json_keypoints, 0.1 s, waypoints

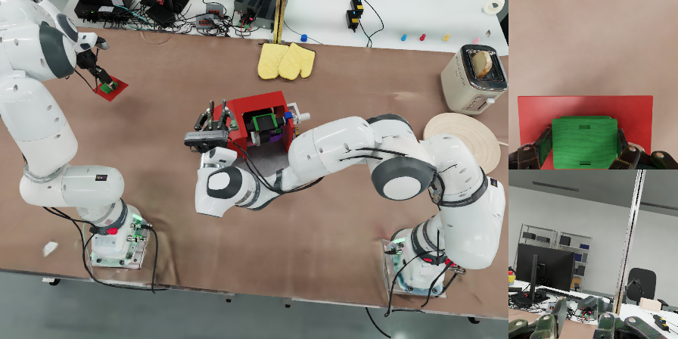R 317 182 333, 99 5 13, 2 -97 22, 33. L 527 679 128, -10 -31 -95, -55 -78 31, 68. Camera -283 28 1110, 44 3 -90, 9 -100 1
{"right": {"points": [198.1, 176.2, 317.5, 316.5, 207.6, 327.2, 317.3, 155.8, 339.2]}, "left": {"points": [538.6, 715.9, 241.3, 502.9, 644.4, 141.6, 550.7, 712.7, 114.1]}}

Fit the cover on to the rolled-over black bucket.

{"right": {"points": [198.2, 176.9, 319.0, 316.8, 208.3, 327.6, 317.7, 156.1, 339.7]}, "left": {"points": [530.1, 679.4, 259.0, 507.2, 600.9, 167.9, 530.8, 635.5, 144.7]}}
